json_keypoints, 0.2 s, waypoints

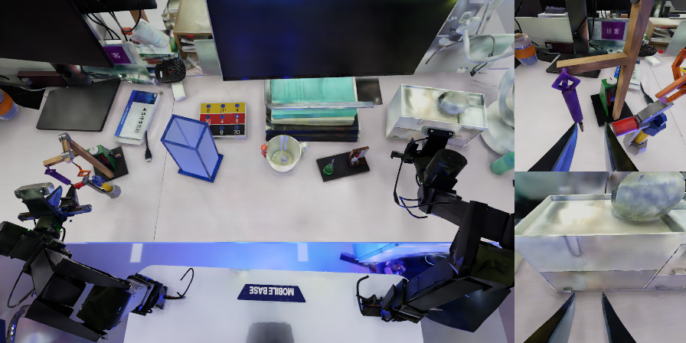R 444 -410 66, 90 -12 -42, -14 -99 0, 27. L 242 540 140, 93 15 -33, 17 -99 1, 28. Camera 7 5 866, 38 5 -92, 5 -100 -4
{"right": {"points": [336.5, -395.4, 116.8, 447.6, -386.8, 66.4, 441.1, -433.7, 66.3]}, "left": {"points": [130.6, 521.9, 180.0, 246.2, 516.4, 140.1, 238.2, 564.1, 139.7]}}

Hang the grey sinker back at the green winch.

{"right": {"points": [336.5, -395.5, 116.8, 447.7, -386.5, 66.4, 441.1, -434.0, 66.2]}, "left": {"points": [133.8, 516.4, 181.1, 249.4, 510.6, 141.1, 241.3, 559.2, 140.8]}}
